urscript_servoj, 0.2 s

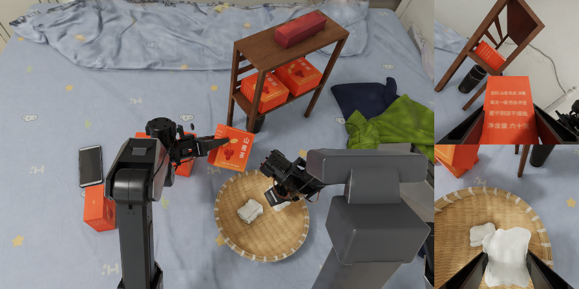R joints 54 121 -90 35 -22 24, 296 -12 122, 20 9 -98, 42 -91 0, 43. L joints -4 112 -51 -60 -63 -23, 436 149 213, 35 -93 -14, -64 -34 69, 49. Camera 0 194 876, 53 -4 -85, -4 -100 2
servoj([0.9500, 2.1103, -1.5769, 0.6139, -0.3773, 0.4241]) # right
rq_move(139) # right
servoj([-0.0623, 1.9631, -0.8827, -1.0531, -1.0985, -0.4065]) # left
rq_move(123) # left

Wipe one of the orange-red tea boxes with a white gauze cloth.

servoj([0.9437, 2.1981, -1.6748, 0.7560, -0.3457, 0.3514]) # right
rq_move(255) # right
servoj([-0.0596, 1.9658, -0.8865, -1.0488, -1.0994, -0.4043]) # left
rq_move(238) # left
